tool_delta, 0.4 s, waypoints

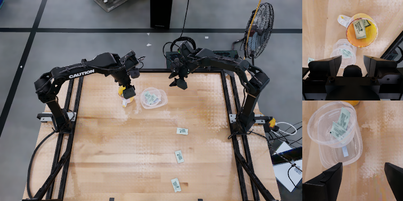R 107 913 537, -61 78 -13, -2 16 99, 49. L -102 870 477, 29 96 7, -31 2 95, 49. Camera 1039, 0 91 42, 100 0 0

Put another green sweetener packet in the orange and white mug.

R500500500500500500501 L496497497501498503501
